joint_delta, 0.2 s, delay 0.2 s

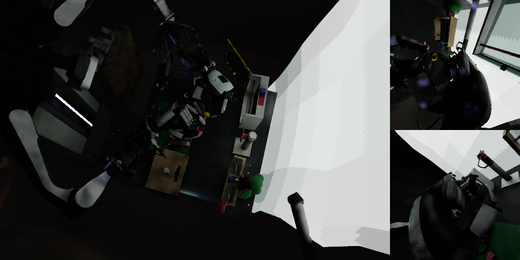R joints -42 -83 59 4 74 -148, 470 -1 178, 91 14 -39, -19 -70 -69, 23, tips 19 96 72, 20 48 77, 16 74 8, 35 72 0, 52 73 -14. L joints 35 -60 70 -2 -37 6, 481 58 168, -13 -99 -1, 99 -13 4, 19, tips 33 -91 67, 30 -44 69, 21 -72 11, 36 -69 -3, 50 -67 -14. Camera 531 -268 1162, -7 25 -97, 97 26 0

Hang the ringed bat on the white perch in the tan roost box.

R501501498500502497477 L487492484465516548493t500500500i500501500
